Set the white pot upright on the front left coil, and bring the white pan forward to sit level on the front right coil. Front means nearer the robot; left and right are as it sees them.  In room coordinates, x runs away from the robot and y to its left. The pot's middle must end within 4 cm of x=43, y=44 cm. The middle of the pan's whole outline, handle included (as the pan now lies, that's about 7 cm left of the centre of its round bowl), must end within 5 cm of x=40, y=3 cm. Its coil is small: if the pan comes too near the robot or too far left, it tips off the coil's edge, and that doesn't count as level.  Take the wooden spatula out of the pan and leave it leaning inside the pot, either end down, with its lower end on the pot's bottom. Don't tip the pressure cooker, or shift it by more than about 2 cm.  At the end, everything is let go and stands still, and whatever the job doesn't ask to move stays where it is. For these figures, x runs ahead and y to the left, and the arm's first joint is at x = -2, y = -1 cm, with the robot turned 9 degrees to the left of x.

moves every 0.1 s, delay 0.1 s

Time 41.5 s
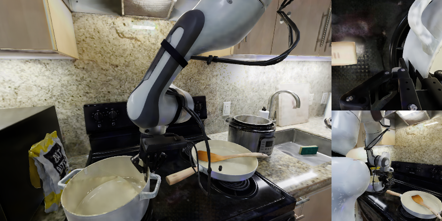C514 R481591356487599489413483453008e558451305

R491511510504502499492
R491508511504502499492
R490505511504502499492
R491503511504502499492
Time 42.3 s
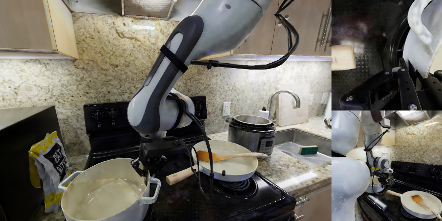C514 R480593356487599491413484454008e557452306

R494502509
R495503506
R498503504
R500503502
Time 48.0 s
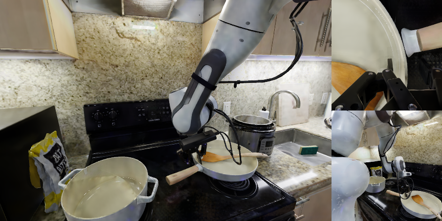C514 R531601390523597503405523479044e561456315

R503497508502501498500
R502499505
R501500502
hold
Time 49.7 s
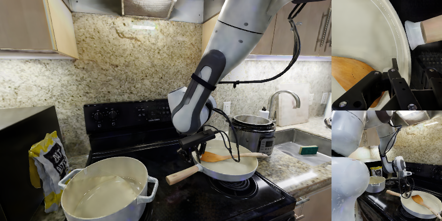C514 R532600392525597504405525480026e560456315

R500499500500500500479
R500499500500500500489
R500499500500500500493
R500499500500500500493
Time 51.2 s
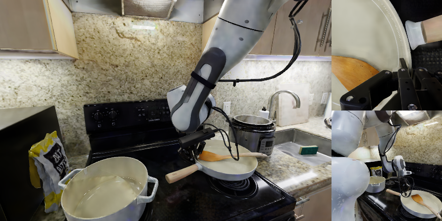C514 R531598392526596504406526480007e560455314

R510473477501498497493
R514480467502498497493
R518486458502498498493
R520489453
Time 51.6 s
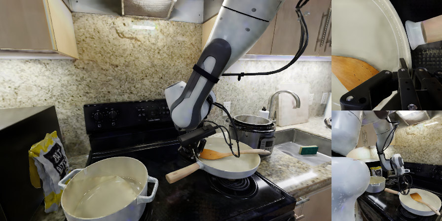C514 R532594387529596505407529479007e562452310

R518491455
R517491457502498503493
R513494467502498503493
R510497476502498504493
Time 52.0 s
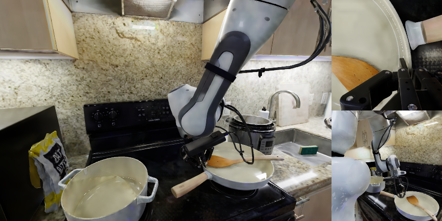C514 R536596374531595504407531478007e565448305

R507500486502498503493
R504503493502498503493
R502504498502498503493
R500506501502498503493
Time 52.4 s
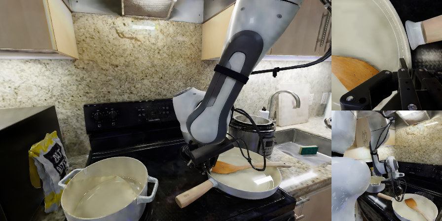C514 R538599369529596504407529477007e566447304

R500504502502499502493
R500501503
R500500503
R500500503
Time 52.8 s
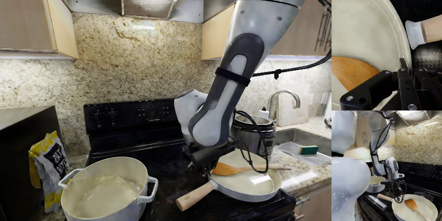C514 R539600368528596505407528477007e565447304

R500500503
R499500502
R499499501
hold
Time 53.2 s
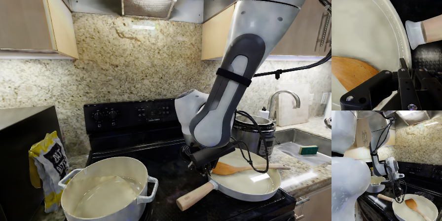C514 R539600369528596506407528477007e566447304

hold
hold
hold
hold
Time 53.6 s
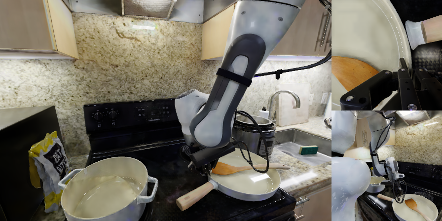C514 R538600369527596506407528476007e566447304

R500499500500500501539
R500499500500500501539
R500499499500500501537
R502501498499500500528
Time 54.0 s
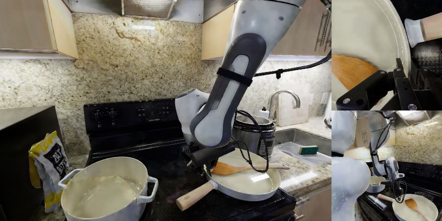C514 R538599370526596507407527477023e566447304

R503503497499500500519
R503503497499500499509
R502503498
hold
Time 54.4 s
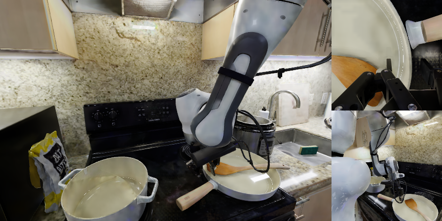C514 R538599369527596506407527477046e566447304

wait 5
R496491500
R494481499
R490466498499498500500
R487453497499496501500
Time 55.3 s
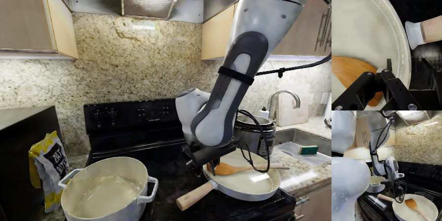C514 R538598369527596507407528476046e567446303

R498449498497486503500
R510451499494478505500
R539465501492470506500
R562479502490466507500
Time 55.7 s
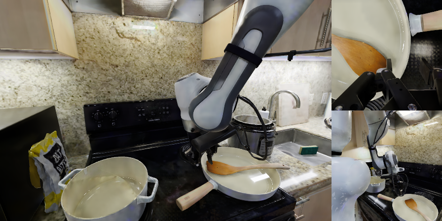C514 R537586371524597509411525462046e574442297

R577489503490464508500
R582494505491463510500
R580495506492462511500
R577494507492461511500
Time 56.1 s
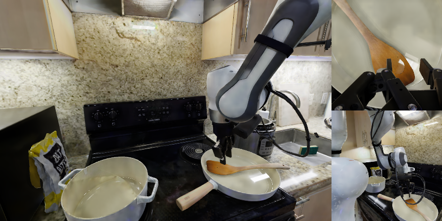C514 R560584374516599505429515431046e585439293

R567497507493463511500
R560500508494465510500
R539510506496471509500
R521519504497477507500
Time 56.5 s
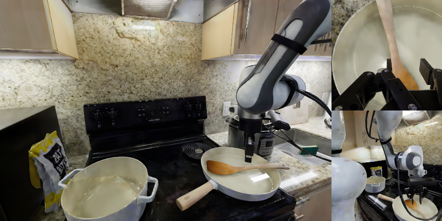C514 R581584376506600500456503410046e591438292

R505526503499485505500
R498529504500491502500
R498530505501496501500
R497529505
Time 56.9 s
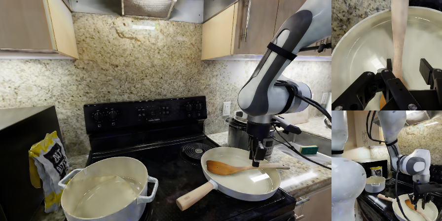C514 R585590375501600498470499405046e589439297

R496526506
R497525507
R499517508
R500510509
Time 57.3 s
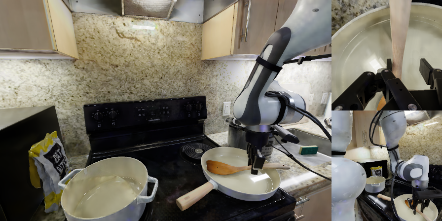C514 R584597374501600498471498404046e585442303

R500504510
R499500510
R499499510
R499500508
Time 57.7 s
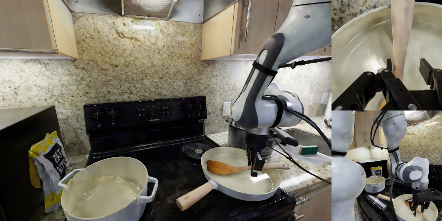C514 R585599375501600498471499404046e583443305

R500501505
R500501502
hold
hold
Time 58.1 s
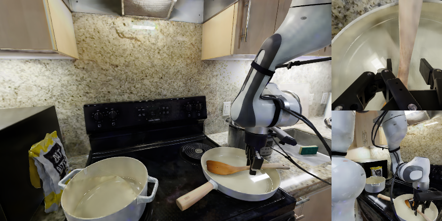C514 R585599377501600499471500404046e583443306

hold
hold
R500500500500500500460
R500500500500500500460
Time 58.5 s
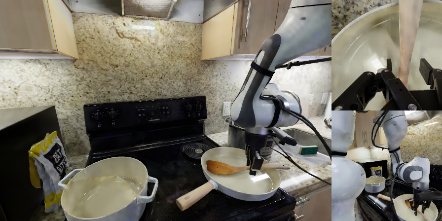C514 R585599377501600499471500404044e583443306

R500500500500500500460
R500500500500500500467
R500500500500500500477
R500500500500500500483
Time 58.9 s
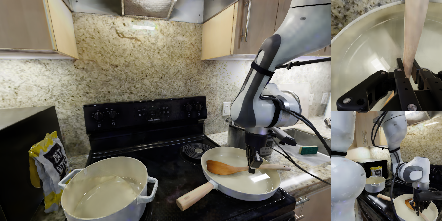C514 R585599377501600499471500404017e583443306

R500500500500500500483
R500500500500500500483
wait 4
R500488500
R500476500
R499457499
R499440497
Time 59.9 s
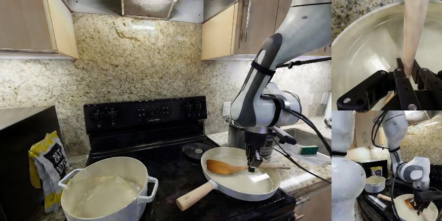C514 R585598378502600500472501404017e584443304

R487431491499501500490
R477428485499501500490
R455435476498500498490
R439444470498500495490
